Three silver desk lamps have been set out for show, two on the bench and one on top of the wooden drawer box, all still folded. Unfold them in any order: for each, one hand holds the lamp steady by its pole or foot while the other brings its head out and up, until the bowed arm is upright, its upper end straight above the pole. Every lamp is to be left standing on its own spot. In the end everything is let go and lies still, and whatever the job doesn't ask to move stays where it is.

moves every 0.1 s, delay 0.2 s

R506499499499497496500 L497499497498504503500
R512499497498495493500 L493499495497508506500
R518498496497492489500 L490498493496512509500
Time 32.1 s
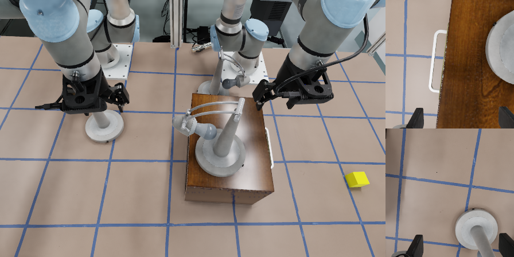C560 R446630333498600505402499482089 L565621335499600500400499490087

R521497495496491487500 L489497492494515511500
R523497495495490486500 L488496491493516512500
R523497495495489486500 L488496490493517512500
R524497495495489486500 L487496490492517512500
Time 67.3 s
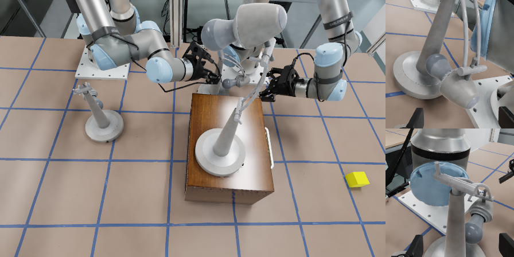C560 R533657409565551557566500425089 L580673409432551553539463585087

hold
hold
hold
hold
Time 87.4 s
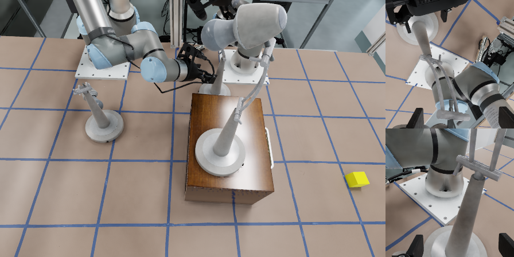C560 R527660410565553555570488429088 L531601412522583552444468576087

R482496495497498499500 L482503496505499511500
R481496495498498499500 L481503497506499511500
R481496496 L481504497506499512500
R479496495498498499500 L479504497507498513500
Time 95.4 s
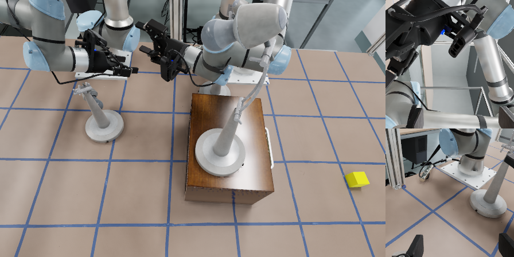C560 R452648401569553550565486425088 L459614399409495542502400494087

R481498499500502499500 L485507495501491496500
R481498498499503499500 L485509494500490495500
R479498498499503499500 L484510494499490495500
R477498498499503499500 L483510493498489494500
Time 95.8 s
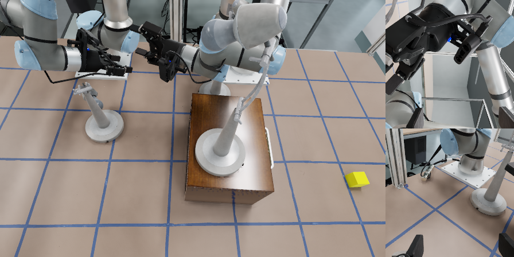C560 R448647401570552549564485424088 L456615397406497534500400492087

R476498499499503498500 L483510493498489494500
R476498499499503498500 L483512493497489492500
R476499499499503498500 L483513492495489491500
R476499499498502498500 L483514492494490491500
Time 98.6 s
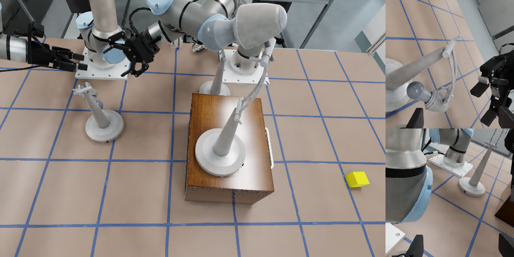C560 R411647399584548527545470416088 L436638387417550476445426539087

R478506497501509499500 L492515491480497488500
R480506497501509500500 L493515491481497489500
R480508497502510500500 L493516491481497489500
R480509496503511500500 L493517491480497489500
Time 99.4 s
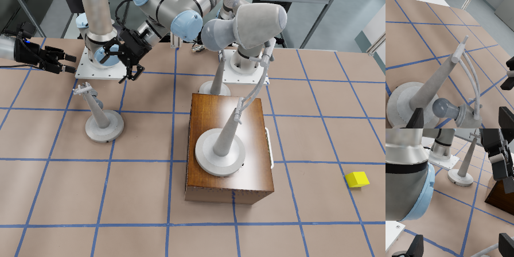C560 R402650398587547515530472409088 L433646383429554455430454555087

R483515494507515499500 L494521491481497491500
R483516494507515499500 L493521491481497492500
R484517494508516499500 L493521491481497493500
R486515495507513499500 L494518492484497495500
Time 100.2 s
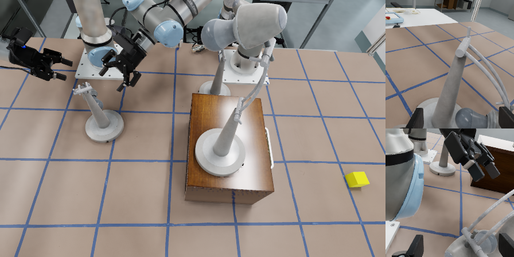C560 R394657396589545499508483402088 L430655379438546437423481561087

R491519495508513498500 L493518491486498500500
R492518495508512498500 L493516491487498501500
R493517495507511498500 L494515492488498502500
R494516496507510498500 L494513492489499502500
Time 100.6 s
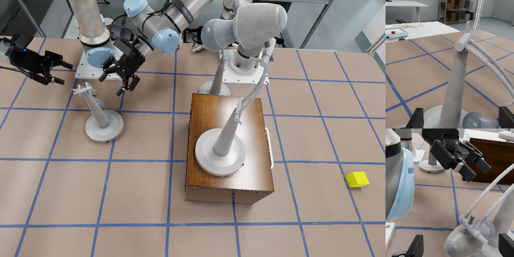C560 R392662394589544492497490401088 L428660377439538430422489562087

R495515496506510499500 L495512493490499502500
R496514497506509499500 L495511494491499502500
R497511497504507499500 L496508495493499502500
R497510497504506499500 L496507495494500502500
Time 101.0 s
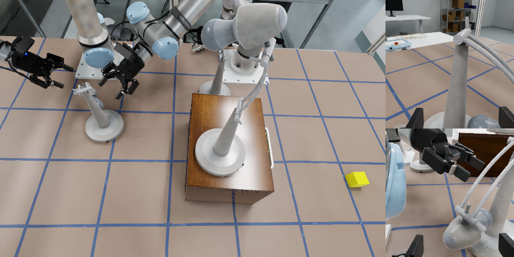C560 R390666394589544487488495401088 L427663375439531427422494562087

R498509497503505499500 L496506496494500502500
R498509498503505499500 L496506496495500502500
R498508498503505499500 L497506496495500502500
R498508498503505499500 L497505497495500502500
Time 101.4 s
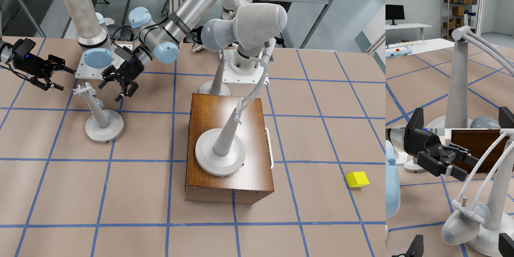C560 R390668393589544484483498401088 L426664374439526425422496562087

R499507498503504499500 L497505497495500502500
R499506498503504499500 L497504497496500502500
R499506498502503499500 L498504497496500502500
R499505498502503499500 L498503498497500501500
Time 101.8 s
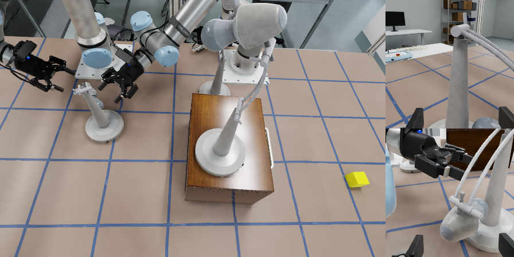C560 R389670393588543482480501402088 L426666373439522424422497562087

R499505499502503499500 L498503498497500501500
R499505499502503499500 L498503498497500501500
R499505499502503500500 L498503498497500501500
R499505499502503500500 L498503498497500501500
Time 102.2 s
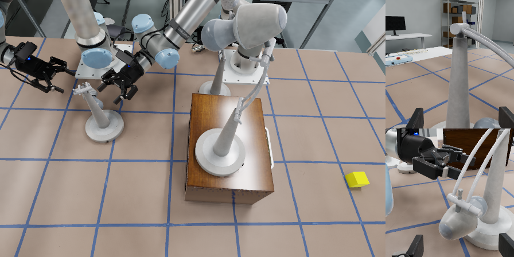C560 R389671393588543481478503403088 L425666373439519423422498562087

R499504498 L498503498497500501500
R499504498 L498503498497500501500
R499504498501502499500 L498502498497500501500
R499504498501502499500 L498502498497501501500
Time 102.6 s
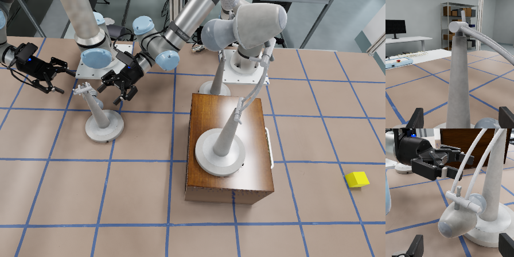C560 R389672393588543480476504403088 L425667372439517423422499562087

R499504499502503499500 L498502498497501502500
R499504499 L498502498
R499503499 L499502498
R500502499 L499501498
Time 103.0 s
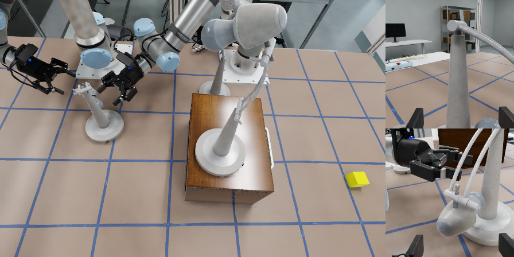C560 R389673392588543479474505404088 L424668372438515423422500563087

hold
hold
hold
hold
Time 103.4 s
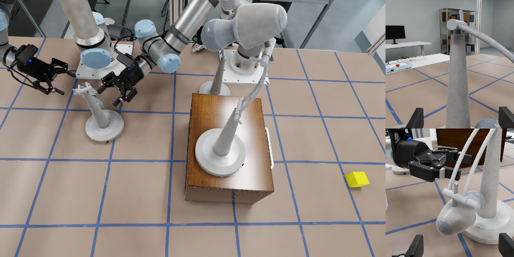C560 R389673392588543478473506404088 L424668372438514423422500563087

R505502498 L497501496
R510505497 L494501492
R515507496 L491502489
R519509496 L489501487
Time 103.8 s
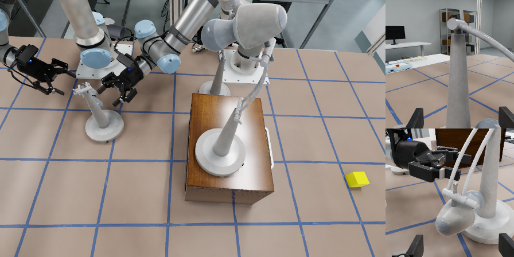C560 R389674392588543478473506404088 L424668371438514423422500563087

R520509496 L489502486
R520509496 L489501487
R518508496 L490501487
R517507496 L491501488500500499473
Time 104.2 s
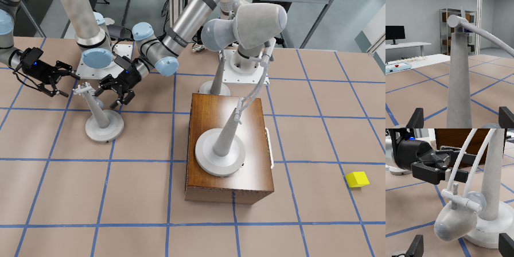C560 R393676391588543478473506404088 L421669368438513423422500563087

R515507497 L491501489500500499473
R514506497 L492501491500500499473
R513505497 L493501492
R511505498 L493501492500500500480
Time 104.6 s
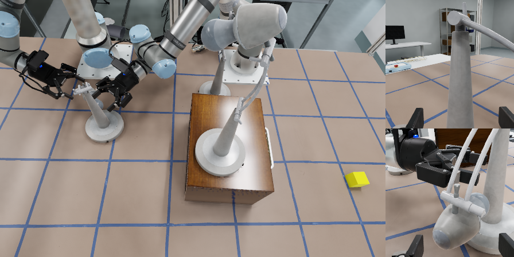C560 R397678390588543478473506404088 L419669365438514423422500563081

R510504498 L494501493500500500494
R509504498 L494500494
R508504498 L495500494
R508503498 L496500495
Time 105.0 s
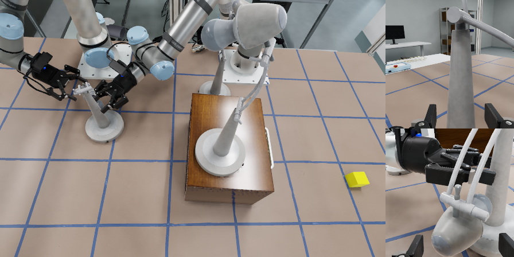C560 R400679389588543478473506404088 L418669364438514423422500563060

R507503499 L496500495
R507502499 L496500496
R506502499 L497500496
R505502499 L497500497
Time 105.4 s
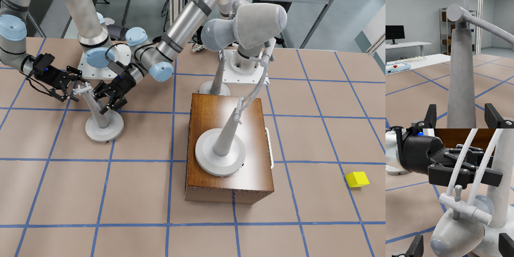C560 R402680389588543478473506404088 L417670362438514423422500563060

R505502499 L497500497
R504502499 L497500497
R504502499 L497500497
R504501499 L497500497
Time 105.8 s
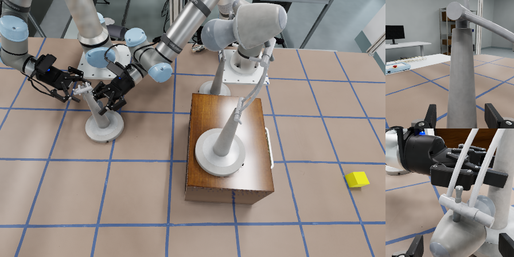C560 R403680389588543478473506404088 L416670362438514423422500563060

R504501499 L498500497
R504501500 L498500497
R504502500 L498500498
R504502500 L498500498
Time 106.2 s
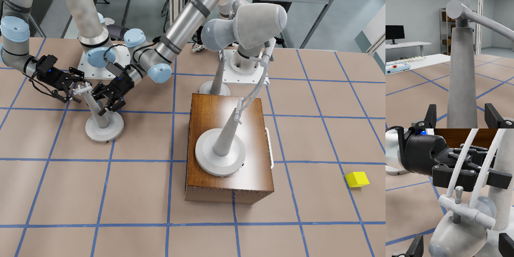C560 R404681388588543478473506404088 L416670361438514423422500563060

R504502499 L497499498
R504501499 L498499498
R503501500500500500460 L498499498500500500460
R502500500500500500460 L499499499500500500460
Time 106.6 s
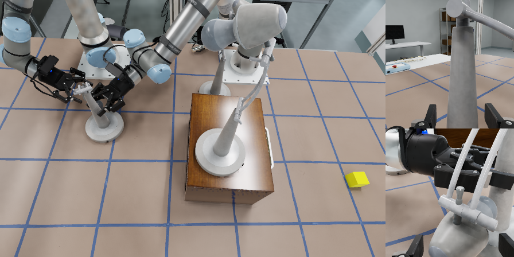C560 R405681388588543478473506404088 L415670361438514423422500563060

R501500500500500500460 L499500499500500500460
hold
R501500500500500500460 L499499500500500500460
R500500500500500500460 L499499500500500500461
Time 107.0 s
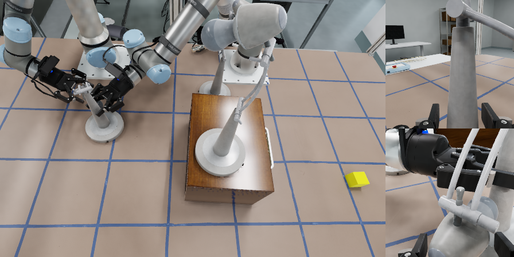C560 R405681388588543478472506404067 L415670360438514423422500563039

R500500500500500500460 L500499500500499500465
R500500500500500500460 L500499500500499500465
L500499500500499500465
hold
